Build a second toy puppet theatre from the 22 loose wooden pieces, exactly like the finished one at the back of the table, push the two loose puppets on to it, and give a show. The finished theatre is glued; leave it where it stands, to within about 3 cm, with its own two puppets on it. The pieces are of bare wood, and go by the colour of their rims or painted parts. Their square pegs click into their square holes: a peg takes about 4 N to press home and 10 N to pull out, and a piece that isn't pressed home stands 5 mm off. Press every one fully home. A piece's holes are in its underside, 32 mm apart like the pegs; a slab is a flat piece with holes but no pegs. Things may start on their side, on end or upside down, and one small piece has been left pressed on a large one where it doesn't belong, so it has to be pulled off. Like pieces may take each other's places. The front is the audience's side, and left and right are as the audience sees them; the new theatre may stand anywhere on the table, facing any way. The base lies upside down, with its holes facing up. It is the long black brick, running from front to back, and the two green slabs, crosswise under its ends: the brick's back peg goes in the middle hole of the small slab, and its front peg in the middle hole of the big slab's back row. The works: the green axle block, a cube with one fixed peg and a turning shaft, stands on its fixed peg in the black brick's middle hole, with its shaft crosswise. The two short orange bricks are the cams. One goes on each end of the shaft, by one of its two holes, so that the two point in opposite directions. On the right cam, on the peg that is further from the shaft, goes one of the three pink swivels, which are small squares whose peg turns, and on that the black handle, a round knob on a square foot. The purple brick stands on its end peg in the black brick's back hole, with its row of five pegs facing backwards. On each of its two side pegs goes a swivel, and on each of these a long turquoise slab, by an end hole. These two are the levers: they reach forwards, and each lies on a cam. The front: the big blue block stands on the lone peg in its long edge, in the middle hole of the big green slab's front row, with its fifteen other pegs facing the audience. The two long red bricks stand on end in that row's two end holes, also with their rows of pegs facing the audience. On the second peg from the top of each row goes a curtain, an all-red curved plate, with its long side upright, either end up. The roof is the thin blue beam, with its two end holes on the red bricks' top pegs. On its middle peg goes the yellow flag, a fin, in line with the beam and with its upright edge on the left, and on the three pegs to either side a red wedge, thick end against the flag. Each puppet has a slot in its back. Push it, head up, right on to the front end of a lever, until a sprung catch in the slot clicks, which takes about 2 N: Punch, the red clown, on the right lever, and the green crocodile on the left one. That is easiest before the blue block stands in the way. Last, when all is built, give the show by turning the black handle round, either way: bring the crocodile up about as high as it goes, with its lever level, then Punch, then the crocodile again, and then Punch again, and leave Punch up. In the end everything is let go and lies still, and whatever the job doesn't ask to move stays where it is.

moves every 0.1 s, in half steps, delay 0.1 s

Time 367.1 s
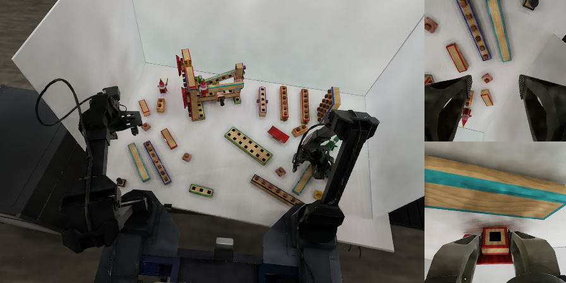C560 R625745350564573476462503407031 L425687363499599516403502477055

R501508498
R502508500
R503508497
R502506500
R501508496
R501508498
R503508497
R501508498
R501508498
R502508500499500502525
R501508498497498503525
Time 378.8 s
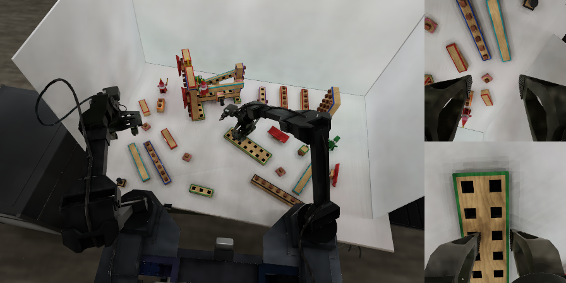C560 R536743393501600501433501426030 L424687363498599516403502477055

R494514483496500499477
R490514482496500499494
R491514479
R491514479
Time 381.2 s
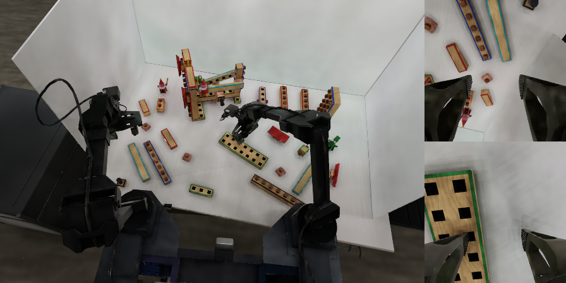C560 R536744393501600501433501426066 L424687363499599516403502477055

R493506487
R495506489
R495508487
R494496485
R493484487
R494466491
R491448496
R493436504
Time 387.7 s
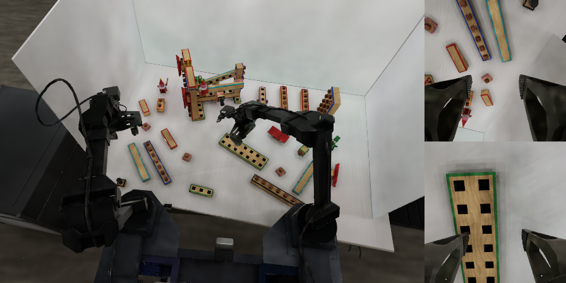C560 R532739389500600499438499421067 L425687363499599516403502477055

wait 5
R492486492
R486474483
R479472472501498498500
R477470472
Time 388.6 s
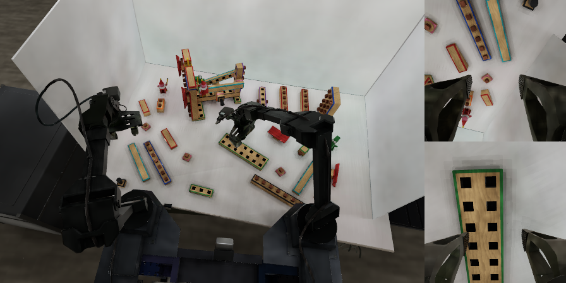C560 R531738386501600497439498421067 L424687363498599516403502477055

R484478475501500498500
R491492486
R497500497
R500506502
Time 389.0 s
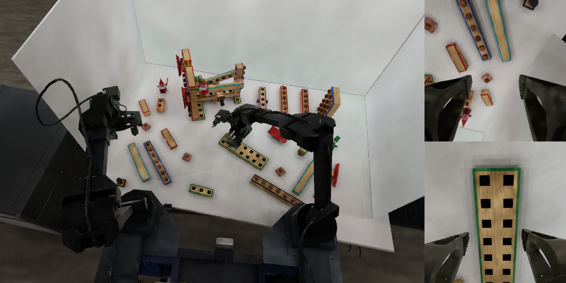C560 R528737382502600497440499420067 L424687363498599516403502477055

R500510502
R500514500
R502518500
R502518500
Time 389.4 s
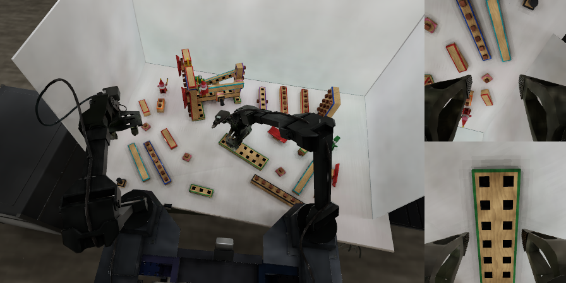C560 R528738382502600499440500420067 L424687363498599516403502477055

R504512499
R503508497
R501504498
R502504500
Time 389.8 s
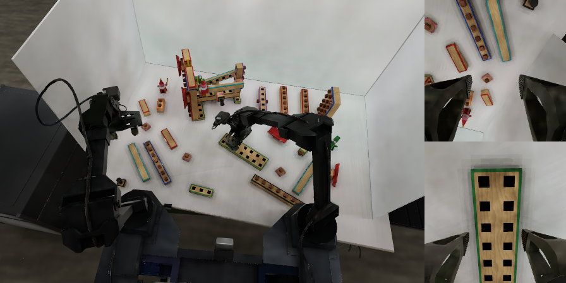C560 R528739382502600499440500420067 L424687363498599516403502477055

R502504500
hold
hold
R501504498
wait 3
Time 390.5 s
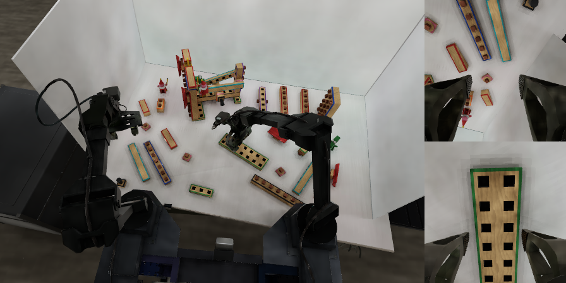C560 R528740382502600498439500420067 L424687363499599516403502477055

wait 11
R503502505491500506500
R507502513483500514500
R506502517478502520500
R509502522478504521500
R504504516487502513500
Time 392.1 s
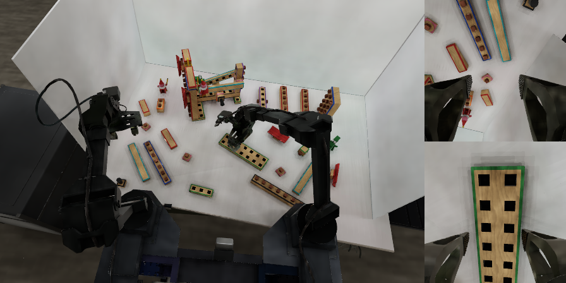C560 R529741382494599488441487421067 L424687363499599516403502477055

R498508511496502507500
R496508507
R494510508
R496510507
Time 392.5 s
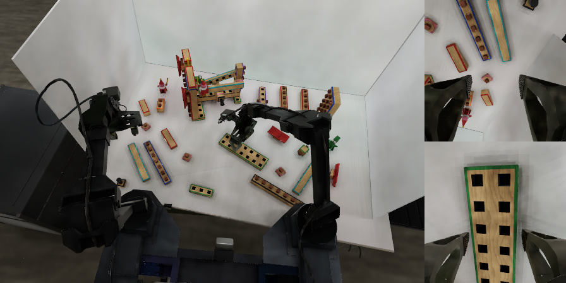C560 R529743383490598484440481422067 L424687363499599516403502477055

R496510507
R497508503
R494502499
R491498496500498502500
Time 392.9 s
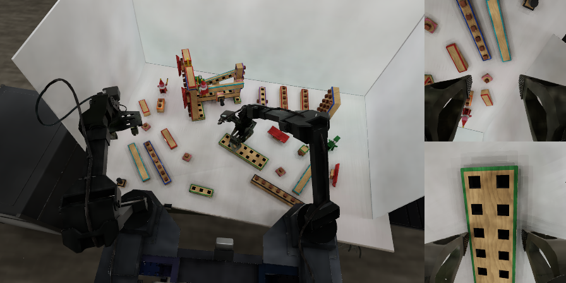C560 R529745383490598484440481422067 L424687363499599516403502477055

R489500490
R487498487
R488496491
R491494496
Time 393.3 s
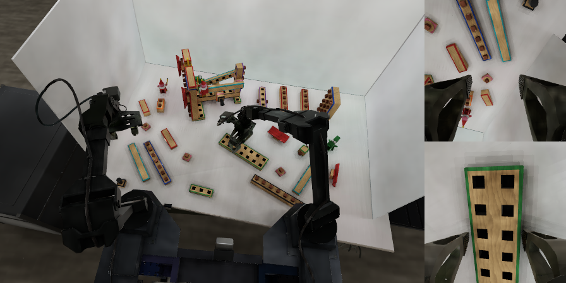C560 R528745382490598484440481422067 L424687363499599516403502477055

R492494500
R493494504507496496500
R494496501512496491500
R494496501516496488500
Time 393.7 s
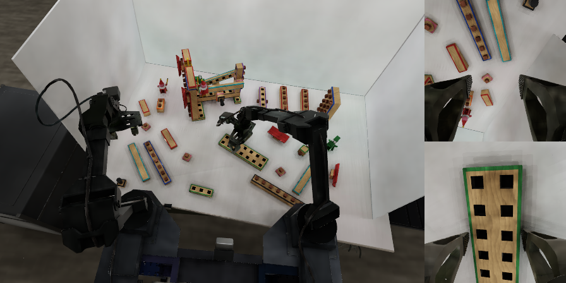C560 R528745382491599485440483422067 L425687363499599516403502477055

R492496502518496490500
R494498501518498490500
R494498501518496490500
R497496507513496493500
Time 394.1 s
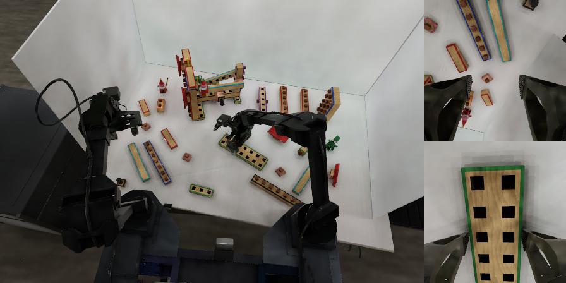C560 R528747382499600494439495421067 L425687363499599516403502477055

R503492512506498499500
R503492512
R502492510
R500492510
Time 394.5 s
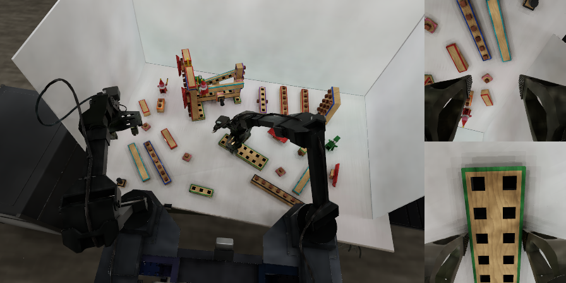C560 R528747382501600497440498420067 L424687363499599516403502477055

R500490510
R500490510
R499492506
R500492510
R500492510
R500490508
R500492508
R500492508
R500492510
R500490508
R500492508
R500492508
R500490508
R499494506
R501494506
R500492508
R498490511
R497492507
R498492509
R500492508
R499494506
R497492507
R497494505
R497492507502500500460
R497494505502498500460
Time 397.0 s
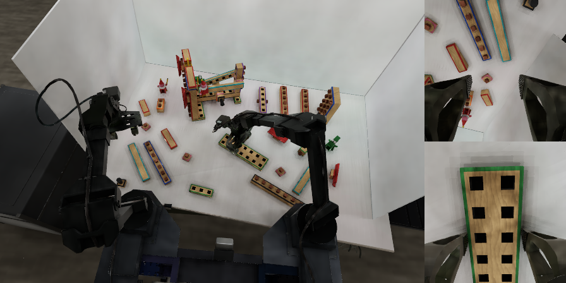C560 R528747382501600497440498420065 L424687363498599516403502477055

R499496502502500500460
R497496505502500501460
R498498500502500501460
hold
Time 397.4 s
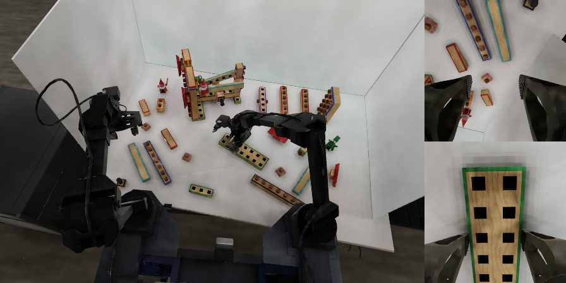C560 R528746383501600498440499420063 L424687363498599516403502477055

R496496501
hold
hold
R500482498
R498464500
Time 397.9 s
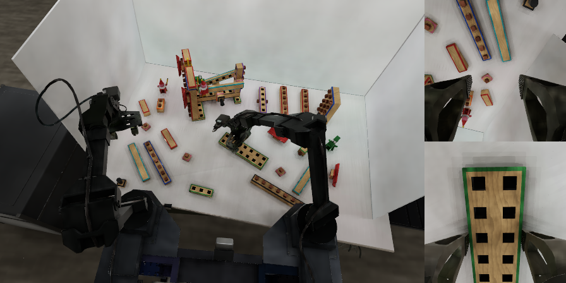C560 R528746383501600499440499420063 L424687363498599516403502477055

R484448502500492500490
R472440504500482500490
R454454507500468500490
R440474506500458502490
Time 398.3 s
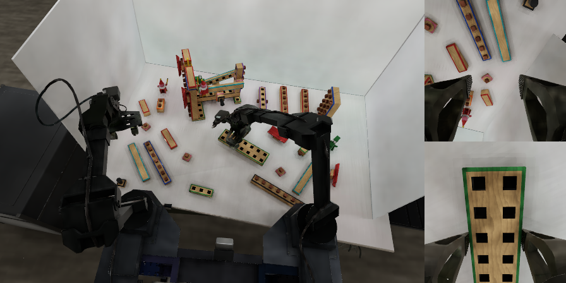C560 R527738384501600498445499417063 L424687363498599516403502477055

R435488503500456502490
R434496499498456500490
R436500497498456500490
R433502495498456500490
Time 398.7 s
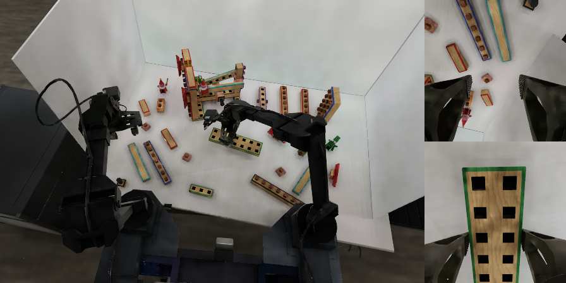C560 R517734386500600499469499405063 L424687363498599516403502477055

R437504492498456500490
R440506491498462500490
R455510492498472499490
R470520493498484499490
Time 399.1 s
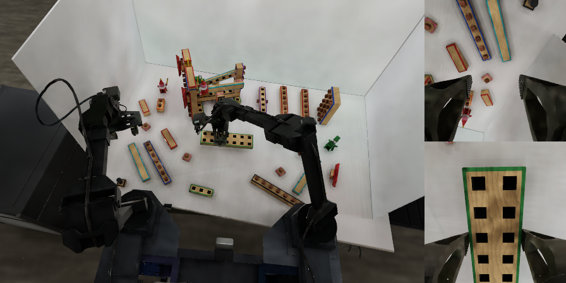C560 R508733386500600499493499400063 L424687363499599516403502477055

R484528491498492499490
R490530494
R490528494
R490528494
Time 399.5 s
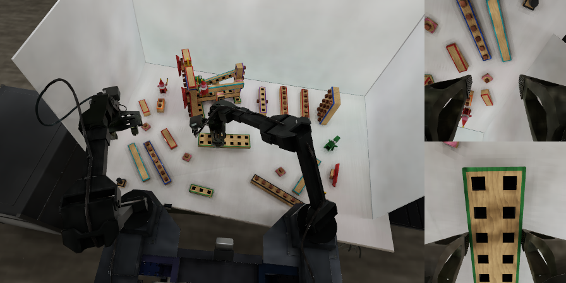C560 R506736385500600498497498400063 L425687363499599516403502477055

R490526494500496500490
R490528492
R494526491
R494520491
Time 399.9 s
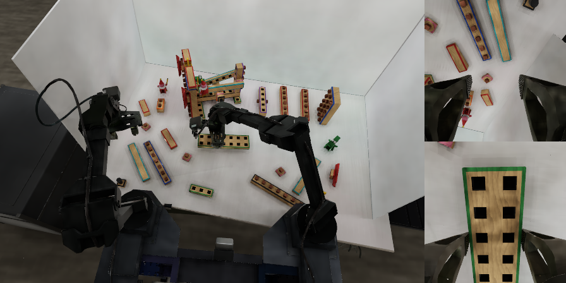C560 R506738386500600499498499400063 L425687363499599516403502477055

R493516489
R495516487
R495512489
R495514487
R495512489
R495514489
R497516486
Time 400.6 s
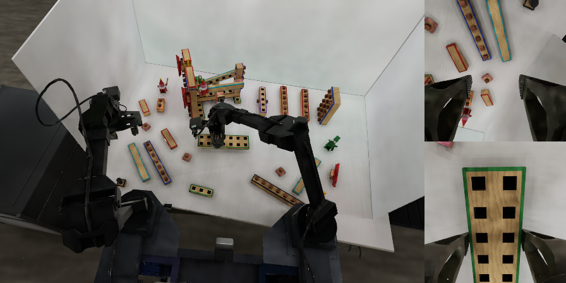C560 R505739386499600499498499400063 L425687363499599516403502477055

R497512488
R496508493
R498512492
R498510492
R498508492
R496508493
R496508493
R498508492
R498508492
R498510490
R498508492
R498510492
R496508493
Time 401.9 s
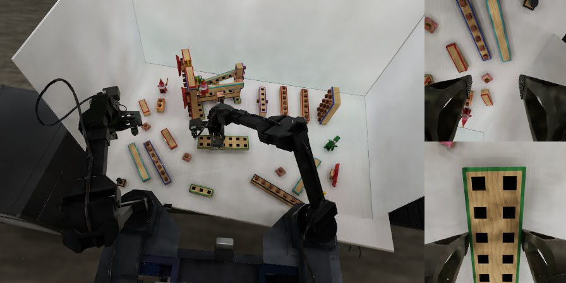C560 R505740386500600499498499400063 L424687363499599516403502477055

R499504494
R497502497
R497504497
R497502497
R500516492500496498490
R506524490499496496490
R508526490
R504522491499496496490
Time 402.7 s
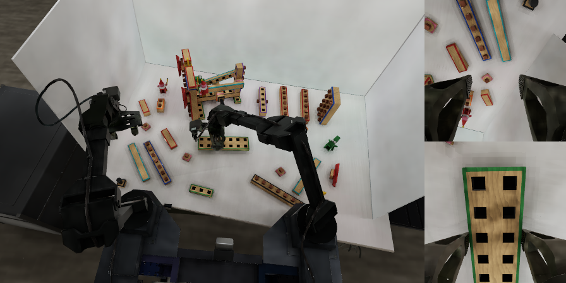C560 R506742385501600499500499400063 L424687363499599516403502477055

R502524489
R502522491501496496490
R503518493
R500516492
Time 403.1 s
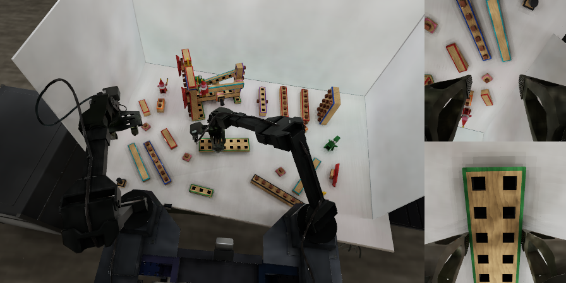C560 R506745385502600499501499400063 L424687363499599516403502477055

R500516492
R502518491
R501514494
R501512494
